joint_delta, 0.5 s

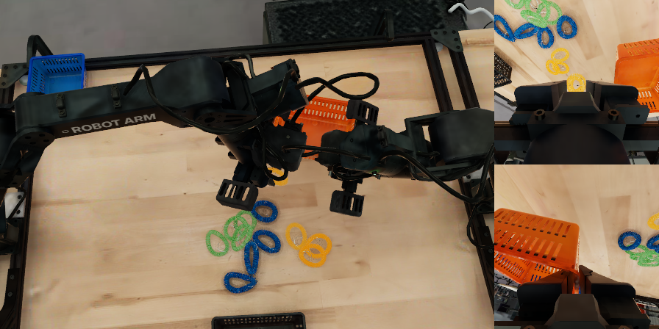R joints -1 75 43 -22 20 4, 67 -136 128, 36 54 -76, -93 27 -24, 3. L joints 11 126 119 -64 14 32, 33 -44 165, -20 -37 -91, 90 -44 -2, 23. Camera -195 7 834, 35 -2 -94, -8 -100 -1

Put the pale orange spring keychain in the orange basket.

R581615589524519520497 L541469483515451390494
